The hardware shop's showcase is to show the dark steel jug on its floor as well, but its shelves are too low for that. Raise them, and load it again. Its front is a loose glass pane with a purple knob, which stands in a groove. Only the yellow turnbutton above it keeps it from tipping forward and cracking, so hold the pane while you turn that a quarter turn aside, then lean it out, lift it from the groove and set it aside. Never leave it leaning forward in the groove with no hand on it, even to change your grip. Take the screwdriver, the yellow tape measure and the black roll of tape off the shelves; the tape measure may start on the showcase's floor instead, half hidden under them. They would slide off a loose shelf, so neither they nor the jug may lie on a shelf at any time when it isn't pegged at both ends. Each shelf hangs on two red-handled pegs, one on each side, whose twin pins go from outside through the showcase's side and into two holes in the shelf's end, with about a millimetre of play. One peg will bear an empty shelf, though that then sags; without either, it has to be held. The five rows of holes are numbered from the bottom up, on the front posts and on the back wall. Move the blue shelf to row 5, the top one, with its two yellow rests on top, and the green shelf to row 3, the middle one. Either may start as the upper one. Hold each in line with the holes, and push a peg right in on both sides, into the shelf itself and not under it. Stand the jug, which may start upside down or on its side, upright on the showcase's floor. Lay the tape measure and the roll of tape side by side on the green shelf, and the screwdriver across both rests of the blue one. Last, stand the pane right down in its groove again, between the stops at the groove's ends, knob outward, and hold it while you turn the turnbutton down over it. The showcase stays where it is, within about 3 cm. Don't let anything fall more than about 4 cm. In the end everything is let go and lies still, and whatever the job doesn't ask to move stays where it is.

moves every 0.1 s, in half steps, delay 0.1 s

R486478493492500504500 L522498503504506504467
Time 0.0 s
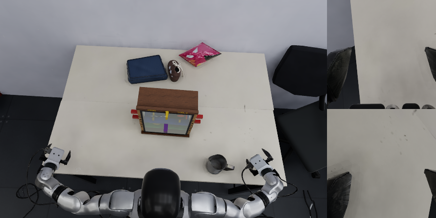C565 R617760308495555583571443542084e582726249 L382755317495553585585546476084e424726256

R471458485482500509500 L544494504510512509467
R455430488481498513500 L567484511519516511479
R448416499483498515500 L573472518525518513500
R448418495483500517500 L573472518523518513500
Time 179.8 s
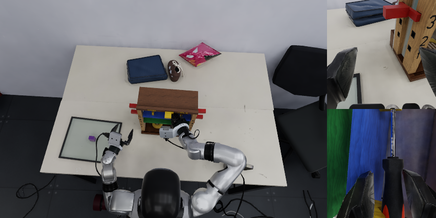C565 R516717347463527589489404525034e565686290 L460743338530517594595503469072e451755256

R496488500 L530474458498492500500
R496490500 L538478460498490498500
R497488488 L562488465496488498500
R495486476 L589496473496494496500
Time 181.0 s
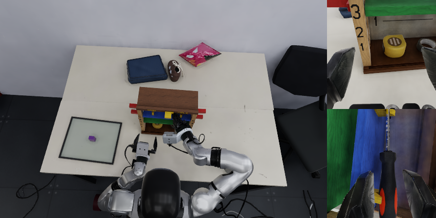C565 R518714340455525586488403522034e572686282 L487749330513521597599502486075e446752260

R502510468498464498500 L527566527500492502500
R509510472498466500500 L527562529502494502500
R511518471490476505500 L527564529502494502500
R512524469482484509500 L527566529
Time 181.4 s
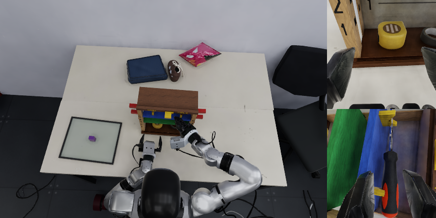C565 R520714336442525577486403520034e577688275 L491759334509522597599503490075e452754261

R515526471479490511500 L527562527502496500500
R517530475473498513500 L517538517
R519534475467506518500 L510514507
R521538475461512522500 L506498502
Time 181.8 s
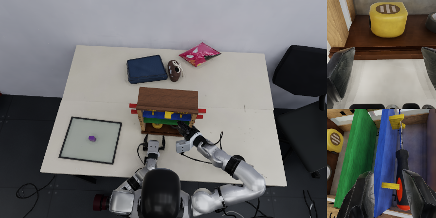C565 R523718332437529572491405530034e580690269 L494769338507523597600503492075e457756263

R521540471459512522500 L506494502
R519538475459512524500 L506492502
R519532477459512526500 L506492502
R519528483461512530500 L504494500
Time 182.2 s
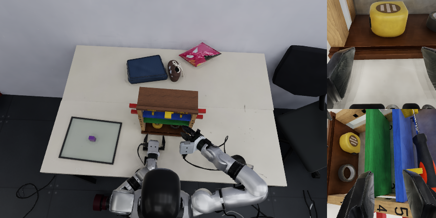C565 R527724329439536570506413550034e582691265 L494769338507522597600503492075e457756263

R521522489464514532500 L504496500
R520520493466514532500
R520516493468514534500
R522512495470516534500
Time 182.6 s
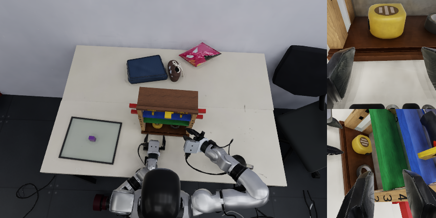C565 R531728327438539568526429565034e583692262 L495768338507521597600503492075e457756263

R524508495470516536500
R526504495472518537500
R528504497474518539500
R530498496476518539500
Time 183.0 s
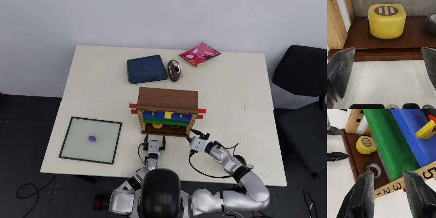C565 R536729326437537569546446571034e583693259 L495768338507521597600503492075e457756263

R532496496480520539500
R536492500482522539500
R536492502482522541500
R545488512486522541500
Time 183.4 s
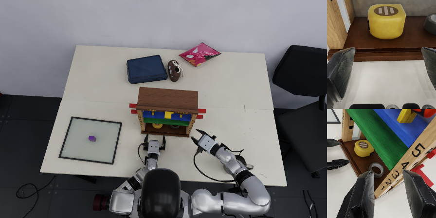C565 R541729325438532572562463569034e583693257 L495768338507521597600503492075e457756263

R551486519488524541500
R555484525492526538500
R551484527496524532500
R545488524497520528500
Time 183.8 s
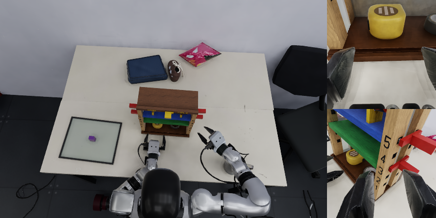C565 R549727329443523579577481561034e583693256 L495768338507521597600503492075e457756263

R529494517497512518500
R525494513497510516500
R521496511499510514500
R521494511499510514500
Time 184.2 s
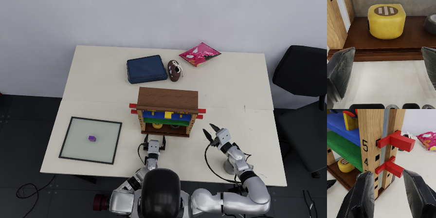C565 R555725332448518583583490554034e583694257 L495768338507521597600503492075e457756263

R518496509499508512500
R518496509499508512500
R516498509499508512500
R516498509499508512500
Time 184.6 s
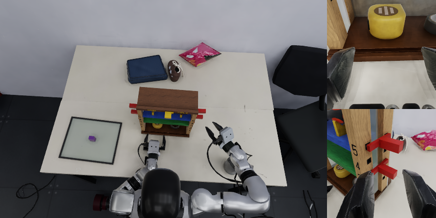C565 R557725333450516585586494551034e583694258 L495768338507521597600503492075e457756263

R516498507499508510500
R510498505498504506500
R506500502
hold
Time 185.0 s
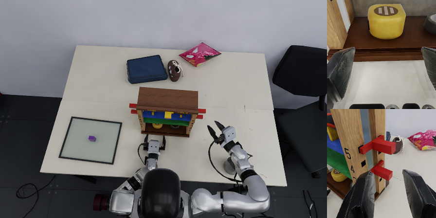C565 R559724334452514587587497549034e583694258 L495768338507521597600503492075e457756263

hold
hold
L503500520
L504500540
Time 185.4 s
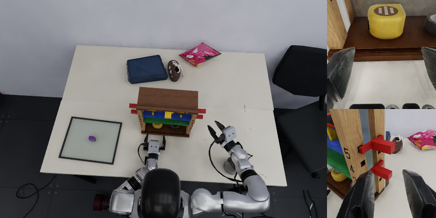C565 R559724334452514587587498549034e583694258 L495767339507521598600503492075e458756264

L503506556
L497510554
L496510538
L494508532
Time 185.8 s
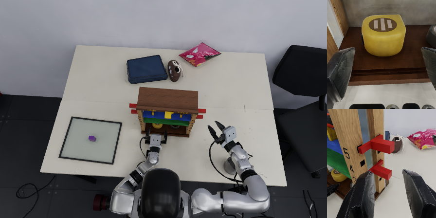C565 R559724334452514587588498548034e583694258 L497767347508521598600504491075e461755270

L496506530
L498502530
L495504520
L495502518
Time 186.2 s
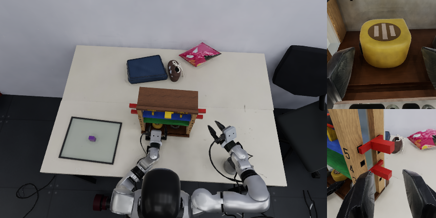C565 R559724334452514587588498548034e583694258 L497768351508521597600504491075e462754273

L495500518
L497500520
L495500520
L495500522
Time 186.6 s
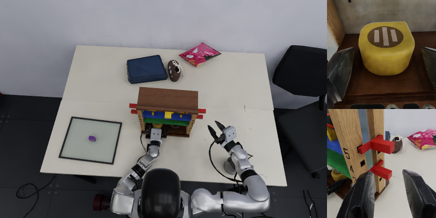C565 R559724334452514587588498548034e583694258 L497768354508521597600504491075e463754275

L495500516
L496500508
L496500504
L496498504500496498473
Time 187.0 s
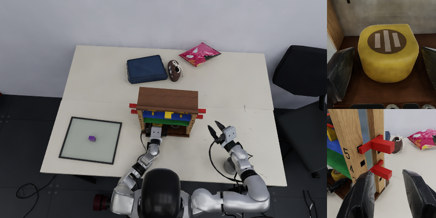C565 R559724334452514587588498548034e583694258 L497768355507522597600504491075e464753276

L496498504500496498473
L494498504500498498484
L496498504500500498493
L496498504500500500493
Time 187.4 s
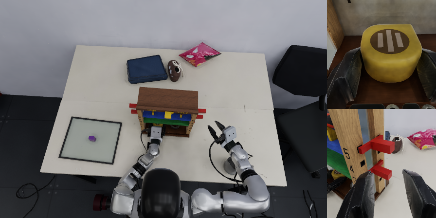C565 R559724334452514587588498548034e583694258 L497768356507522597600503492056e464753276

L498498502500498500493
hold
hold
hold
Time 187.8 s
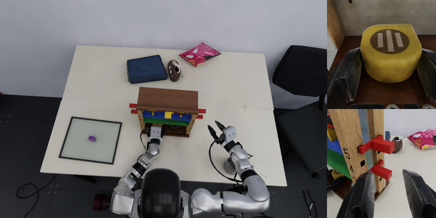C565 R559724334452514587588498548034e583694258 L497768356506522597600503493056e464753276

hold
L500492494
L499488490
L500488464
L499494442
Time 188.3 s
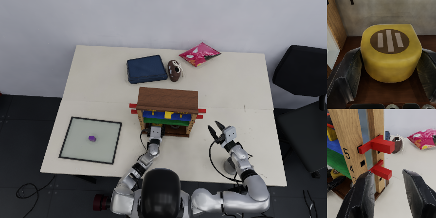C565 R559724334452514587588498548034e583694258 L496768354505523597600503494056e463754274

L500494424
L502490420
L505488444
L506488458
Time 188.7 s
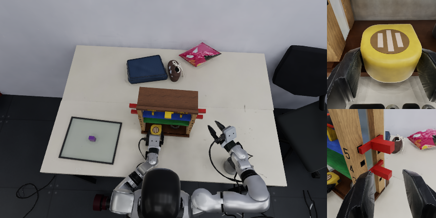C565 R559724334452514587588498548034e583694258 L494768342505523597600504494057e459756266

L506492460
L504490464
L505480474
L507454486506502500490
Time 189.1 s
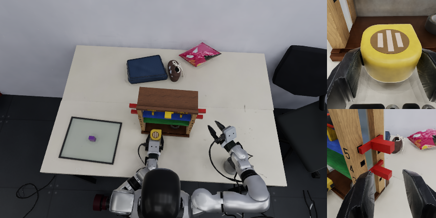C565 R559724334452514587588498548034e583694258 L495767337505522597600504494057e457756263

L505436488508502500490
L508408492510502499490
L508388494510502497490
L504386494508500498490
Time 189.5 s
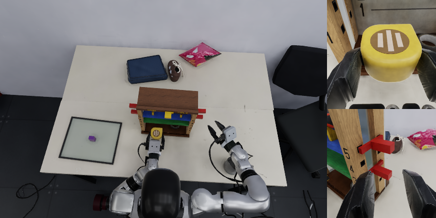C565 R559724334452514587588498548034e583694258 L496754336506517598600504493056e457756265

L504396494506500498490
L502426494504500500490
L500448494
L498474502
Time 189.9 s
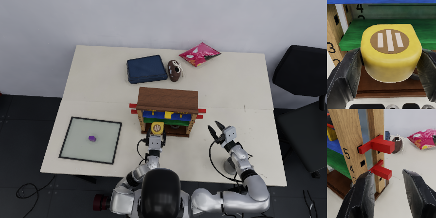C565 R559724334452514587588498548034e583694258 L497736336506511599600503493056e462754272

L501484512500502500490
L502498534
L505504552
L505506562
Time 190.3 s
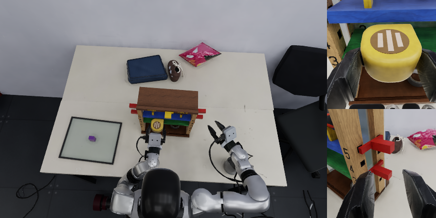C565 R559724334452514587588498548034e583694258 L497732341507510599600504492056e464753277

L503508560
L500508548
L500504538
L500502532
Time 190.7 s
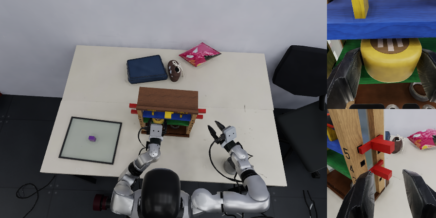C565 R559724334452514587588498548034e583694258 L498733349508512599600504492056e464751281

L499500528
L497500524
L497498522
L499496520
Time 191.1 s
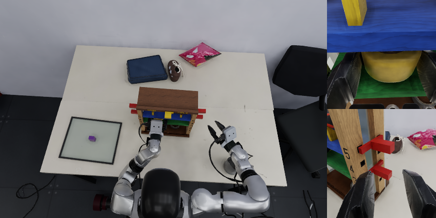C565 R559724334452514587588498548034e583694258 L498734353508512599600504492056e465750283

L499496516
L499496510
L498496504
L498498502
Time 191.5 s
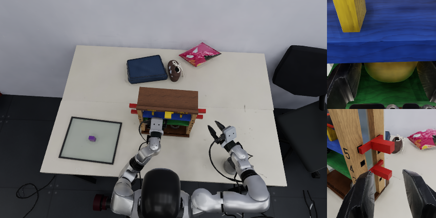C565 R559724334452514587588498548034e583694258 L498734355507513599600504492056e465749284

L498502502
L498504502
hold
hold
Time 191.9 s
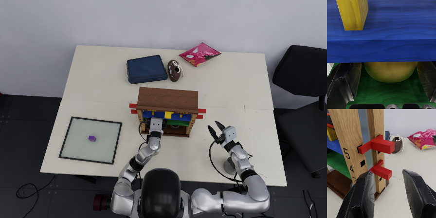C565 R559724334452514587588498548034e583694258 L498735356507512599600503493056e465749284

hold
hold
R495502522500502500466 L500500500500500500516
R492502544500500500466 L500500500500500500516
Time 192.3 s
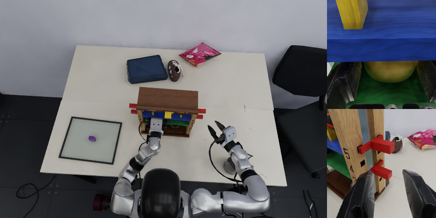C565 R558725335452514586587499549021e583694261 L498734356507511599600503493059e465749283

R493500562500502500479 L499502478500500500512
R501496566 L498504456
R501494556 L495502434
R502492548502506500500 L496498426
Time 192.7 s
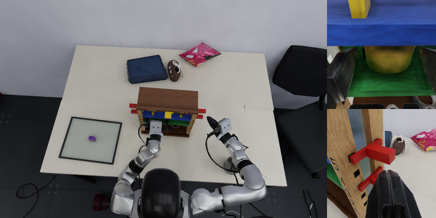C565 R555726345450515585586499550000e582695269 L497735350506511599600502493071e464751280

R507494528 L497496436
R507494516 L499498448
R504494506 L490502466496504502500
R496494504 L481506479496506502500
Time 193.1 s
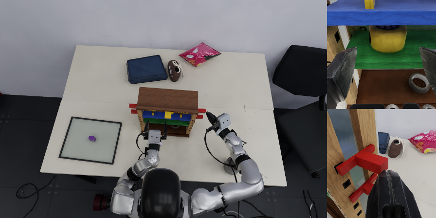C565 R555726348452515586587499549000e581695272 L496733341506510599600503493071e462753276

R492494504 L455508490494510502500
R488494503e504510496 L436506495494512500500
R488494503e504510496 L422504498494516500500
R488486503 L420502500496516498500
